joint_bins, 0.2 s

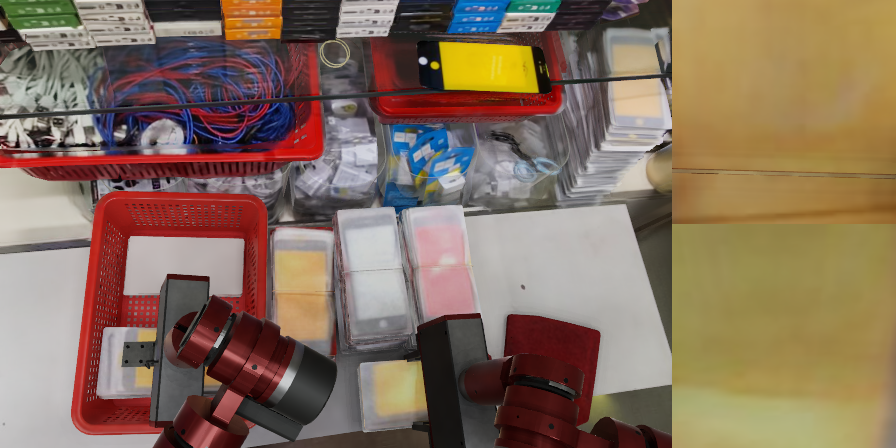R joints 150 -126 15 29 54 -77 -25, 363 4 48, 0 12 -99, -100 3 0, 74. L joints -111 -107 123 -78 15 111 -116, 435 317 55, 2 25 -97, 99 -10 -1, 73. Camera 367 208 781, 29 -15 -94, -12 -99 12

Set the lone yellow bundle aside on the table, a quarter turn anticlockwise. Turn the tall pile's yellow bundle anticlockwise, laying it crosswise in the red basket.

127 125 126 120 130 133 121 110 129 128 128 132 128 123 127 104
